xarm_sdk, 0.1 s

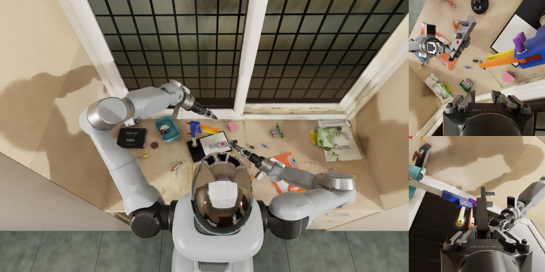R 430 -95 230, 41 84 37, -51 -13 85, 22. L 537 -2 322, 11 -63 -77, 60 66 -46, 32. Camera -151 26 1309, 50 2 -86, 0 -100 -2
right.set_servo_cartesian([430.4, -94.5, 229.8, 66.8, 21.8, 145.0])
right.set_gripper_position(187)
left.set_servo_cartesian([536.8, -1.6, 322.3, -149.4, 26.4, 152.6])
left.set_gripper_position(266)

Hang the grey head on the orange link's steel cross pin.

right.set_servo_cartesian([440.4, -100.3, 233.6, 64.1, 31.2, 146.3])
right.set_gripper_position(0)
left.set_servo_cartesian([537.2, -2.6, 323.0, -149.4, 26.5, 152.6])
left.set_gripper_position(269)
